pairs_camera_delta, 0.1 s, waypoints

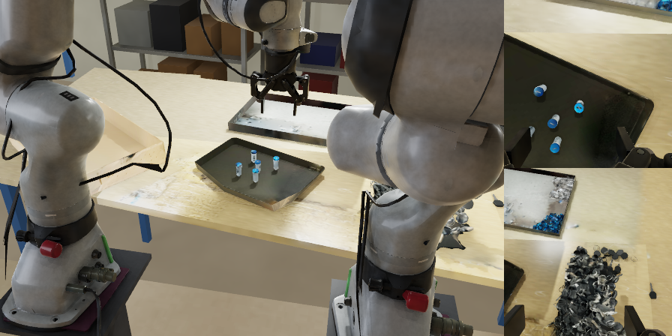R 359 -244 957, 11 50 86, 98 6 -16, 88. L 68 -142 1245, 0 85 53, 98 10 -16, 79. Camera 684, 0 -86 -51

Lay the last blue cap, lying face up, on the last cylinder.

L: position x=-4 y=-5 z=-13 rotation rx=-1.2 ry=+0.8 rz=+0.0 grip=+10
